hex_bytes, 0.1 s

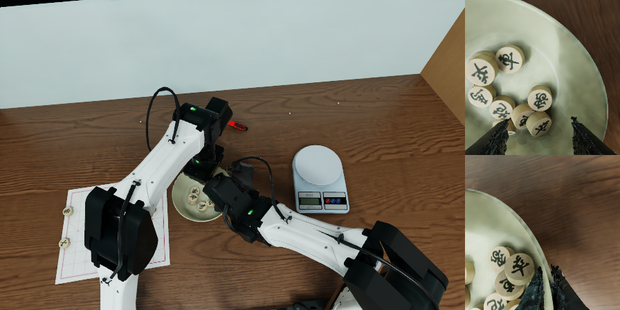R -18 712 298, -15 74 65, 97 24 -4, 8. L -88 684 330, -5 100 1, 40 1 92, 37. Camera 813, -2 87 50, 100 2 0

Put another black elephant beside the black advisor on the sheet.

800800800800800800FFF80080681C8008008009C4
